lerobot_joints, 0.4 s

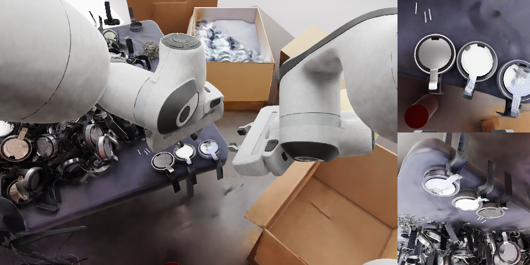R joints -52 -9 69 -153 111 135 84, 421 -116 185, 37 73 -57, -89 46 0, 44. L joints -76 12 41 -133 -12 142 -18, 428 12 171, 1 1 -100, 60 -80 -1, 33. Camera 32 -32 696, 62 2 -78, 2 -100 -1
{"right_j1.pos": -51.9, "right_j2.pos": -8.8, "right_j3.pos": 68.8, "right_j4.pos": -153.4, "right_j5.pos": 110.7, "right_j6.pos": 134.7, "right_j7.pos": 83.6, "right_grip.pos": 57, "left_j1.pos": -76.2, "left_j2.pos": 12.1, "left_j3.pos": 41.4, "left_j4.pos": -133.1, "left_j5.pos": -12.0, "left_j6.pos": 141.5, "left_j7.pos": -18.3, "left_grip.pos": 42}

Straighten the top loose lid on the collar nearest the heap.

{"right_j1.pos": -51.9, "right_j2.pos": -8.8, "right_j3.pos": 68.8, "right_j4.pos": -153.4, "right_j5.pos": 110.7, "right_j6.pos": 134.7, "right_j7.pos": 83.6, "right_grip.pos": 57, "left_j1.pos": -76.2, "left_j2.pos": 11.2, "left_j3.pos": 41.5, "left_j4.pos": -133.8, "left_j5.pos": -11.8, "left_j6.pos": 141.7, "left_j7.pos": -18.4, "left_grip.pos": 42}
